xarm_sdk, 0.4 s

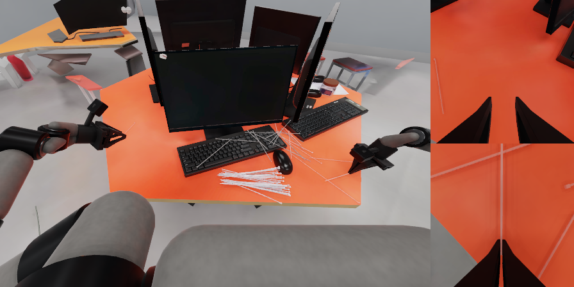R 405 -427 15, -11 33 -94, 95 31 0, 2. L 492 405 112, 63 -47 -62, -60 -80 0, 26. Base. Camera 64 61 509, 70 1 -72, 1 -100 -1
right.set_servo_cartesian([404.6, -426.8, 14.8, -180.0, -20.2, 108.3])
right.set_gripper_position(20)
left.set_servo_cartesian([491.9, 405.2, 112.0, 179.9, -51.9, -36.6])
left.set_gripper_position(247)
base.move(0.0, 0.0, 0.0)

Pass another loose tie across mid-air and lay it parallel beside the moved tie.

right.set_servo_cartesian([407.6, -398.1, 75.0, -179.5, -19.8, 104.8])
right.set_gripper_position(0)
left.set_servo_cartesian([434.5, 331.2, 128.0, 179.1, -52.7, -52.8])
left.set_gripper_position(251)
